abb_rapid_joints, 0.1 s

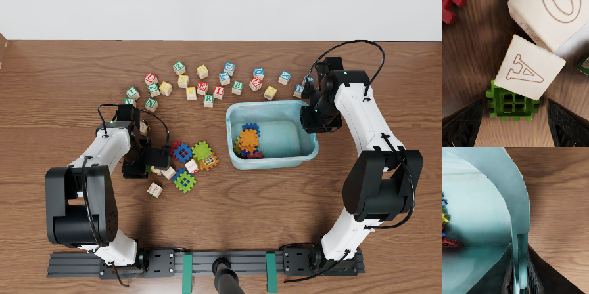R joints 1 112 91 -70 -1 -3, 364 -244 103, -2 1 -100, 6 -100 -1, 13. L joints 1 101 56 -46 0 94, 283 260 16, -2 0 -100, -100 3 2, 69. Camera 20 37 893, 35 -2 -94, -1 -100 2
T_ROB_R: MoveAbsJ [1.3,112.0,91.1,-70.4,-1.2,-3.2], vmax, fine, tool0;
T_ROB_R: g_MoveTo 12.9;
T_ROB_L: MoveAbsJ [0.8,101.4,56.4,-46.0,0.2,93.9], vmax, fine, tool0;
T_ROB_L: g_MoveTo 69.2;

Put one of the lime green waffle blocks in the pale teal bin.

T_ROB_R: g_MoveTo 5.7;
T_ROB_L: MoveAbsJ [0.4,101.6,56.4,-45.9,0.2,93.4], vmax, fine, tool0;
T_ROB_L: g_MoveTo 69.4;
